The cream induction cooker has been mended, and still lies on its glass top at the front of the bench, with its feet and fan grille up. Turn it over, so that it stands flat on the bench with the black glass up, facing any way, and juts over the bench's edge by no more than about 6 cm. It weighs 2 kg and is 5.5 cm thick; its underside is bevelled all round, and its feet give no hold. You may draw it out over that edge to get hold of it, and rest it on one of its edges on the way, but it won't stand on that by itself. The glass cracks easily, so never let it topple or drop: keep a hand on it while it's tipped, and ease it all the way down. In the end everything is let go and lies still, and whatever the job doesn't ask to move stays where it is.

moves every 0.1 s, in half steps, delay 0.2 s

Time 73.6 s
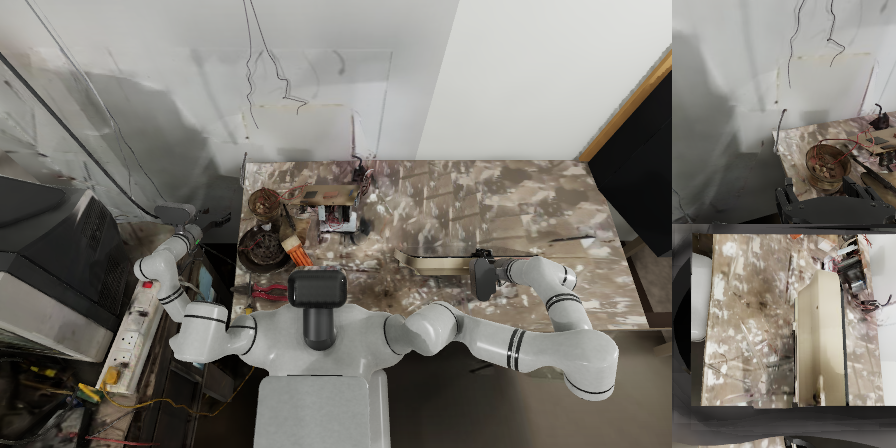C561 R600760355490587548497451587056e598666268 L408765404518558579598499478066e413753306

R501540449534506502500
R501542453534506502500
R500546455533508504500
R499548460531510503480
R500548462532510501480
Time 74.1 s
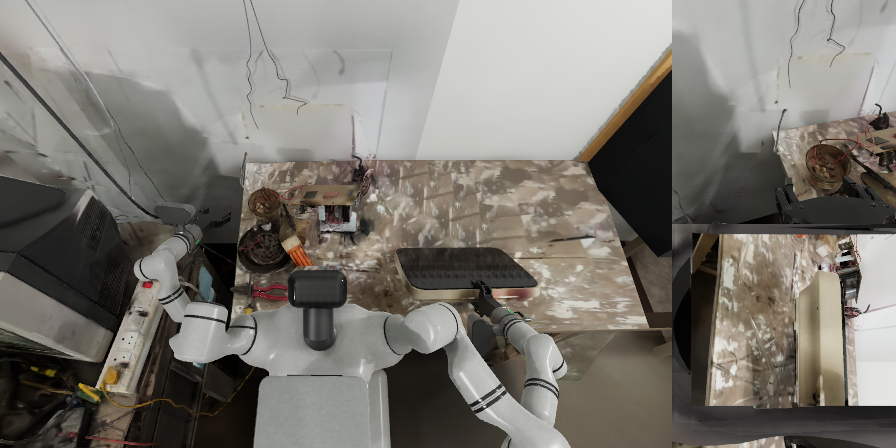C561 R600773340491571570496430571056e580696241 L408765404518558579598499478066e413753306

R499550464535510500481
R497552463535512500481
R497554467532510501481
R496554472528508503490
R496560479520504503490
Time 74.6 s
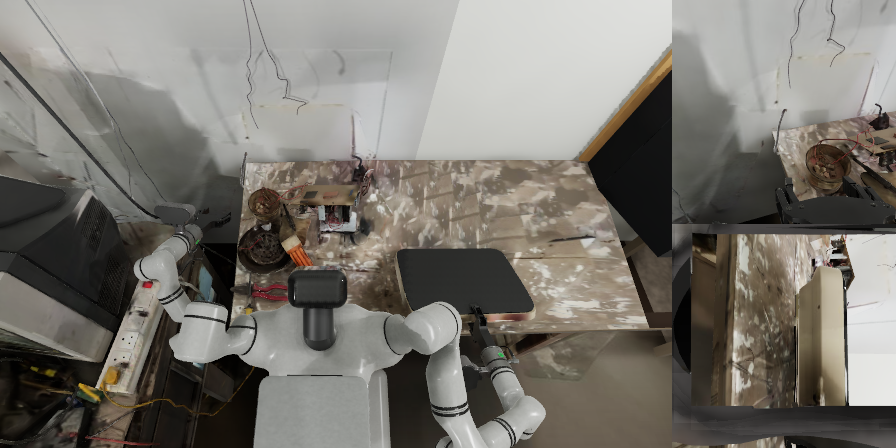C561 R601787329497549587498413549055e560722240 L408765404518558579598499478066e413753306

R495568481513502501490
R496566488509500501490
R496564495
R496544507
R495530511502496501490
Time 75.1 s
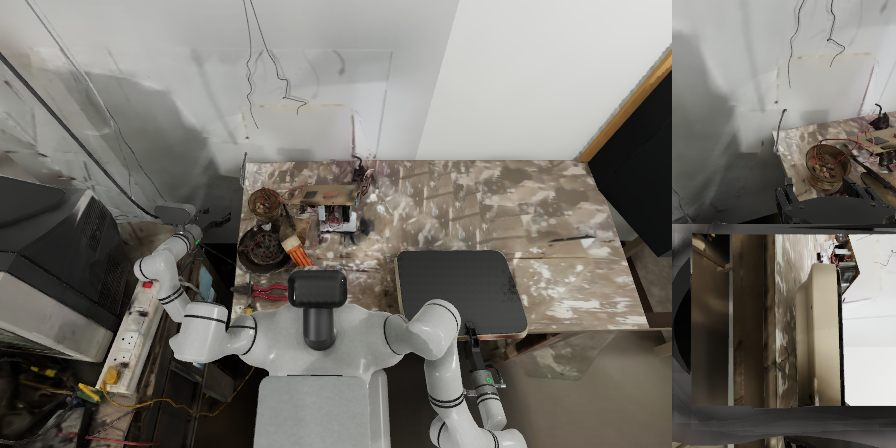C561 R601805322501539592500408539057e562736250 L408765404518558579598499478066e413753306

R500500500500500500490
R500500500500500500490
R500472500
R499474502
R499480502
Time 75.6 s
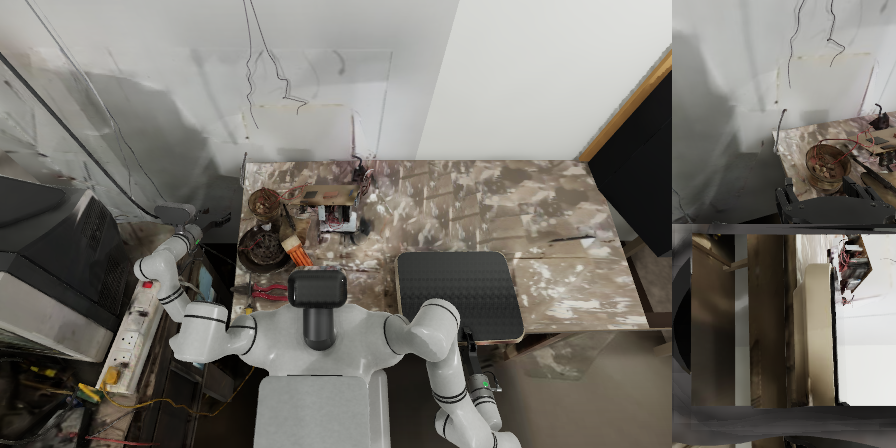C561 R601812320502541591500409541057e566739254 L408765404518558579598499478066e413753306

R499486502
R498486503
R498486503
R498486503
R498486503
